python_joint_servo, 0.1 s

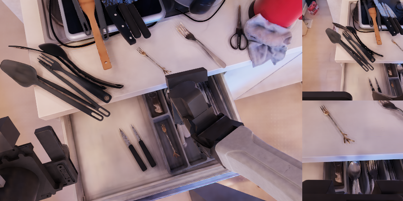R joints 20 112 58 2 13 18, 407 -79 160, 64 0 -77, -2 -100 -1, 20. L joints 0 73 71 -42 -1 -1, 335 218 395, 71 3 -70, 4 -100 0, 74. Camera 287 39 792, 25 -6 -97, -25 -97 0
right.servo_j([0.346, 1.954, 1.014, 0.028, 0.235, 0.314])
right.gripper.move(0.020)
left.servo_j([-0.008, 1.278, 1.236, -0.732, -0.020, -0.011])
left.gripper.move(0.074)

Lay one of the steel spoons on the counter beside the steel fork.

right.servo_j([0.348, 2.053, 0.982, 0.199, 0.257, 0.322])
